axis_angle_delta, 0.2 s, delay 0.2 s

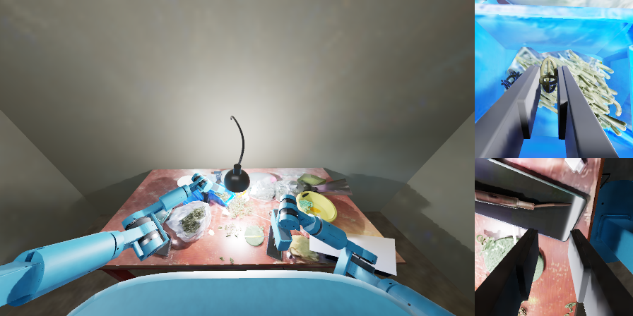R 370 -183 102, 1 -1 -100, -100 0 -1, 24. L 729 132 76, 48 -29 -83, -53 -85 -1, 13. Base. Camera 53 0 798, 83 0 -55, 0 -100 -1

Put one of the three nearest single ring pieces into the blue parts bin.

right position: 0.0 0.0 0.0; rotation: 0.00 -0.51 0.86 0.1; gripper: 2.4
left position: 0.7 -0.4 -1.9; rotation: 0.35 0.71 0.61 0.2; gripper: 0.6
base: 0.0 0.0 0.0
